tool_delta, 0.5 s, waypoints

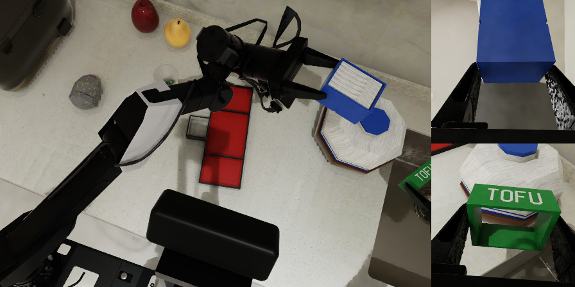R 441 643 111, -55 23 80, 82 -1 57, 69. L 179 431 229, 79 -40 -47, 54 6 84, 58. Camera 781, 1 96 28, 100 -1 0

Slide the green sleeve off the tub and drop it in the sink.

R436522466490495503486 L509497511501501498486
